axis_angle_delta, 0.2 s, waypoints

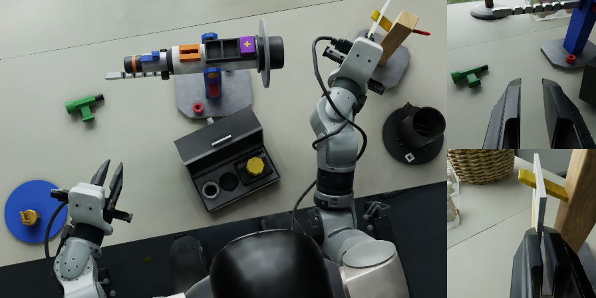R 380 -281 111, 74 -62 -25, -64 -77 1, 4. L 251 191 116, 87 -42 -25, -43 -90 0, 16. Camera 77 42 933, 20 -4 -98, -21 -98 0

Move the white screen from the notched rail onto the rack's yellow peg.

right position: -0.5 -0.8 -0.4; rotation: 0.94 -0.24 -0.24 0.8; gripper: 0.0
left position: 0.0 0.0 0.0; rotation: -0.41 -0.90 -0.13 0.1; gripper: 1.7
